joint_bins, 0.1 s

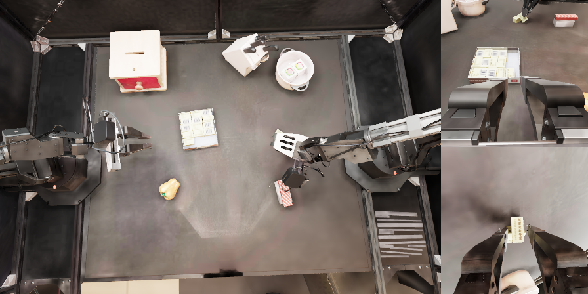R joints 4 -6 54 -38 31 -41, 54 -178 32, 29 29 -91, 20 91 35, 23. L joints 22 -43 81 53 -16 -42, 55 206 123, 10 -90 -43, -99 -11 1, 13. Camera -146 15 917, 22 -1 -98, -4 -100 0

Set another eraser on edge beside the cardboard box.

128 128 128 128 128 128 17 128 128 128 128 128 128 61
